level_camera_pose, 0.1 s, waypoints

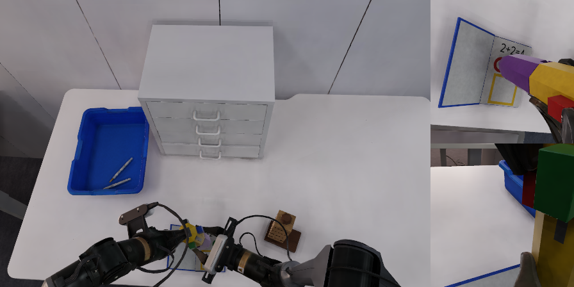R -81 849 168, -86 25 45, 43 -13 89, 44. L -125 782 150, 38 87 32, 85 -47 24, 0. Camera 1014, -3 89 46, 100 4 0
R480712292414525545543487589044 L469695287538587532585453524000

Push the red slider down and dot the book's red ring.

R480712292414525544542487590000 L468696287536588531586456525000
